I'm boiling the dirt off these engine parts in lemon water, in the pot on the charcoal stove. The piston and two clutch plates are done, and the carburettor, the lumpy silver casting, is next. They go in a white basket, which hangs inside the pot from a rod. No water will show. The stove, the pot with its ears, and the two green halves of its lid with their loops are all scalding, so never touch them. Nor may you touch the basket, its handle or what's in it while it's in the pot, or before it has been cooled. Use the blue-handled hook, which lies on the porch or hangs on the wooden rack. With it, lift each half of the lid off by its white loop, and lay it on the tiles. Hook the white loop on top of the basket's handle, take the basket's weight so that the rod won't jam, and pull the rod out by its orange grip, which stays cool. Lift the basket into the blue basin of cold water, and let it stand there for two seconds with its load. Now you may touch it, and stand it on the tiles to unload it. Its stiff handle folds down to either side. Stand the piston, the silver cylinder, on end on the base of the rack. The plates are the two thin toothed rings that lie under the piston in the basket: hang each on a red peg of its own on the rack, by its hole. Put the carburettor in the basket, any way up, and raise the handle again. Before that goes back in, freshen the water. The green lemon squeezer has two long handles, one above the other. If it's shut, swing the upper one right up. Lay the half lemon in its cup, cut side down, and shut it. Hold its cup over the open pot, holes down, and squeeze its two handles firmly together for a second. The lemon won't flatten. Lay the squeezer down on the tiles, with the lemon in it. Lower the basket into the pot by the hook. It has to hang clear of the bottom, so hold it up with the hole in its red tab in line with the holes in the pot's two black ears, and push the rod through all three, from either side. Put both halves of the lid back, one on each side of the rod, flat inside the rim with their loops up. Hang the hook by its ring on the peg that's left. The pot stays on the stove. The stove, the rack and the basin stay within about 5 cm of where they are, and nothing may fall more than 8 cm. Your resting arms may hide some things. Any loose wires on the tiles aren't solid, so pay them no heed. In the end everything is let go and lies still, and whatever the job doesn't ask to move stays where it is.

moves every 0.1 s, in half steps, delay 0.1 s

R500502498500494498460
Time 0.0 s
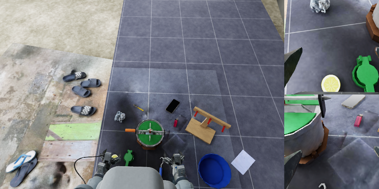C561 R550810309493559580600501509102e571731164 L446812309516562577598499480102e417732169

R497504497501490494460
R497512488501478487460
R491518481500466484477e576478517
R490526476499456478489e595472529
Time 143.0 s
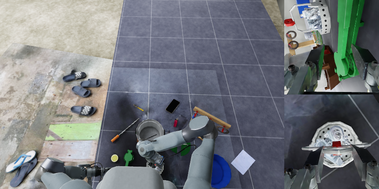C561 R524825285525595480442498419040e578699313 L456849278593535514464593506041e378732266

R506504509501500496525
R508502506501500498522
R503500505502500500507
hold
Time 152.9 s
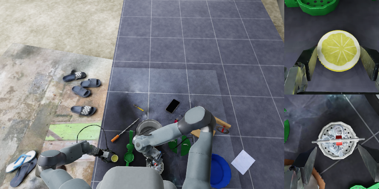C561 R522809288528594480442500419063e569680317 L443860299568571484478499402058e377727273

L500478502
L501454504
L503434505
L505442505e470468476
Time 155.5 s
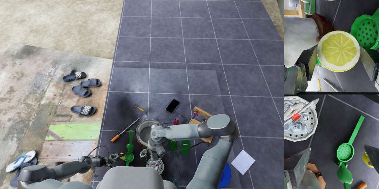C561 R503811295471591471412463471079e594683306 L462837299583547529458588477058e367721255

R471512515494532520500e531528476 L532486496553520491490
R469512516496534519500 L530488497555520491490
R472516513494534520500 L530490495556520493490
R471516509494534520500 L530490497554520493490
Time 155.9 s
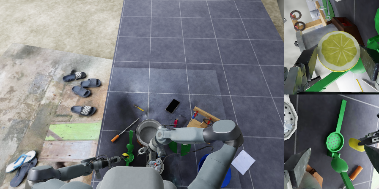C561 R497813298452585477414449492079e601689301 L469833299591529531464591521058e371729256

R471516515494534520500 L531488499554518493490
R472512511494530518500 L529488501556518493490
R478514511495526515500 L529488499558520492490
R485510508496518511500 L525490502552518494490e537544493
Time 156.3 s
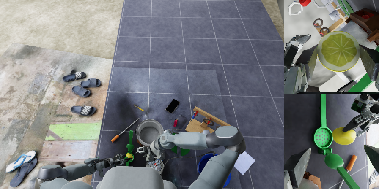C561 R490815301437576486422438512079e605696296 L476830298596511526475576560058e378737257

R493508506498512507500e512524483 L522492505544514496490e535540490
R496502507499506502500e509514487 L513494509530508497490
R499502504 L509498504518506498490
L502500501508502500490
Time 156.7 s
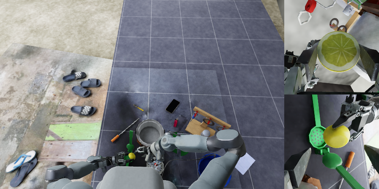C561 R489817301433574490426435518079e607700294 L481828299598501518484557581058e383743256

Le504508489
Le504506489
hold
hold
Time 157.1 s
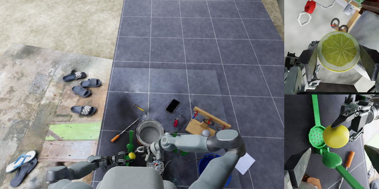C561 R489817301433574490426435518079e607701294 L481828299598501518484555582058e384744255

hold
R494510499500502502500
R485518499
R468536497
R454548499500502502500
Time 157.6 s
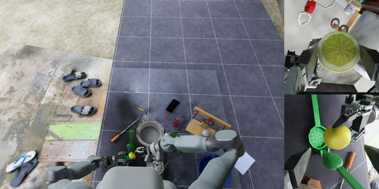C561 R487819301432573490427435519079e605703294 L481828299598501518484555582058e384744255

R458546496
R468540497
R478524501
R486516501e491520498
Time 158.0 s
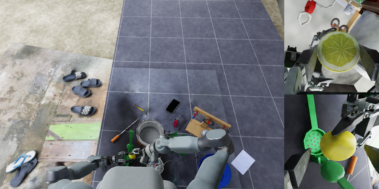C561 R479827300432573491427434520079e599710297 L481828299598501518485555582058e384744255

R494508501502502501460e501512494
R496502501500502502460
R500500500500500500460
R501500498500500500460
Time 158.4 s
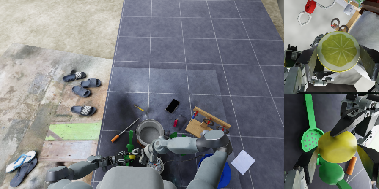C561 R478829301431572492428434520058e598713297 L481828299598501518485555582058e384744255

R501500498500500500460
R501500498500500500460
hold
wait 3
L500500502500500500518
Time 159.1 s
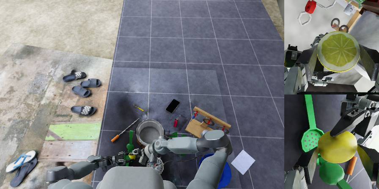C561 R478829301431572492428433520058e598713297 L481828299598501518485555582058e384744255

L500500502500500500518
L500500502500500500516
L500500502500500500505
hold
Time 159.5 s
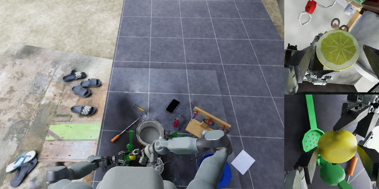C561 R478829300431572492428434520058e598713297 L481828299598501518485555582074e384744255

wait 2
L491502498
L483500498
L461502493
L442502489e488498468
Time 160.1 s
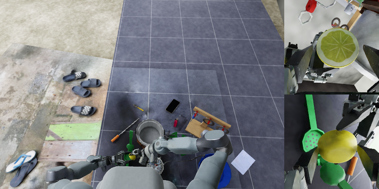C561 R478829300431572492428434520058e598713297 L479827299599500517485555582074e384744255

L425504487496498501466e484496461
L420502492492494500466
L430502500479490499474
L444502505467488500492
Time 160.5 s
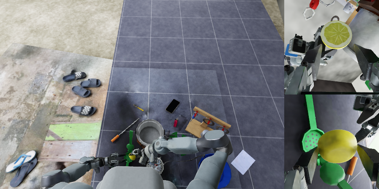C561 R478829300431572492428434520058e598713297 L466827297598500519484559579045e381742250

L466500512456486496500
L482496519447482494500
R499500502503496497490 L496494519445482493500
R499500502507492496490 L497492515445482493500
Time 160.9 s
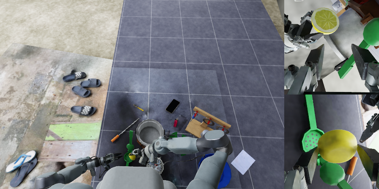C561 R478829300432572492428434519058e597712297 L459827301595506530478582553041e376738247

R492500500515486492490 L500492518445482495500e473468480
R493506498521480487490 L502492516445484493500
R488508495527474485490 L503488522447482492500
R489514496531470482490 L505490521445482495500
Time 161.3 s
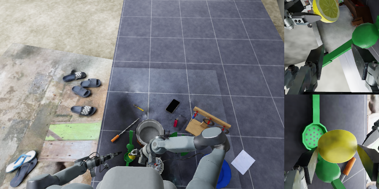C561 R477829302438578494422438502058e593711301 L458826306591516539477597512041e371732244

R488524495533468482490 L509488519445482493500
R488528495533468482490 L510486518447482492500
R492534494532470480490 L512490516447482492500
R491536496532470480490e441518520 L512488518445482493500
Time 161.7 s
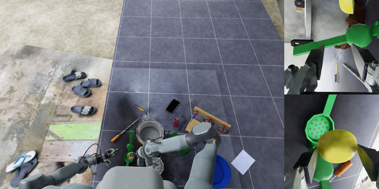C561 R475834302450586501417452471058e583710307 L458825311585530543483594470041e367725244

R488540495531470482490e442526514 L515488519445482493500
R490544492531470482490 L516484523447484492500
R490548494532470480490 L517486521447484494500
R493548496532470480490e440544498 L516486523449484494500
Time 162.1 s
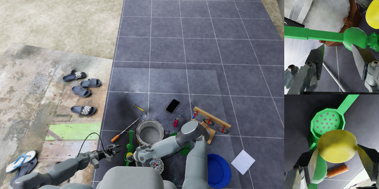C561 R472841303460591513422474443058e570714311 L460824315581543540494573432041e364720245

R493546496529472483490e459552485 L517488521449482494500
R496544493523478484490 L515490521447482494500
R494530493516484490490 L517490521447482494500
R501522494508490492490e501538479 L516490525447482494500e508512515
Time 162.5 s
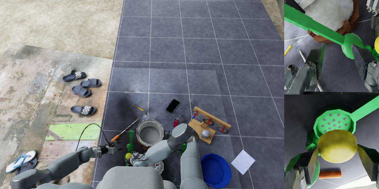C561 R470848303467591525432495427058e560721309 L463822320578554532509541409041e364719248

R505512497503496495490e527538475 L520490522447484494500e512518516
R501506496 L518488524447482494500
L512492524452482495500
R501502498e520522481 L511494522458486496500
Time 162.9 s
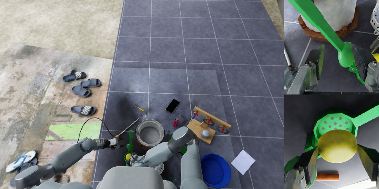C561 R470850303468591526435499424058e562726306 L466820324578560519522502403041e366721252

R501504496e527528477 L506500515473490498500
R502504493 L503500512484494500500
R499502494 L500502500492498500500
hold
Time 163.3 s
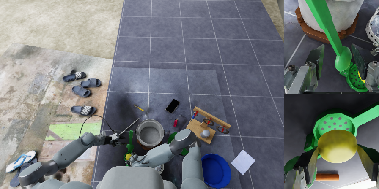C561 R470850303468591526435499424058e565729304 L468820327578562513528484405041e368724255

R501502498
R501502498
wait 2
R498510500
R496518501
R493532504e501532477
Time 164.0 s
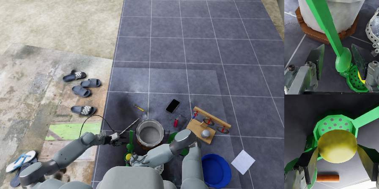C561 R470851303468591526434499425058e565730303 L468820327578562513528484405041e368724256

R491544504e501542469
R497544503
R501538506
R497524505
